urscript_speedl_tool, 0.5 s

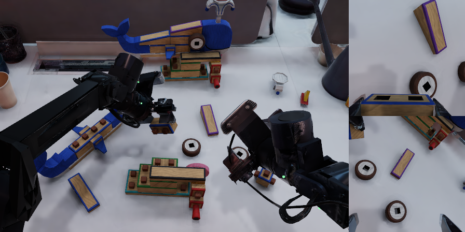R 159 519 377, -23 59 78, 72 -43 54, 77. L -24 615 502, 54 79 28, 83 -45 -32, 63. Camera 707, 1 77 64, 100 -1 0

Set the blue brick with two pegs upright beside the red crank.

speedl(in_tool([0.096, -0.055, 0.042, 0.02, 0.24, -0.43]), a=5) # right
rq_move(31) # right
speedl(in_tool([0.009, 0.024, -0.026, -0.17, 0.00, -0.46]), a=5) # left
rq_move(111) # left
